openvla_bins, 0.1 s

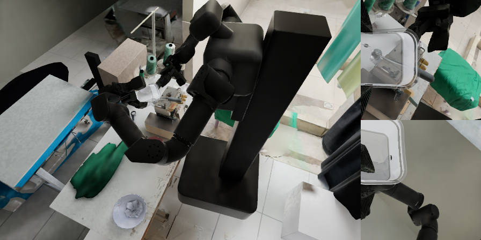R -106 -173 1076, -27 68 -68, 75 -29 -59, 27. L -180 -124 1056, 41 -5 91, 32 94 -9, 72. Camera 1197, 0 -60 -80

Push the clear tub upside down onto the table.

129 127 129 128 128 128 76 128 128 128 128 128 128 178
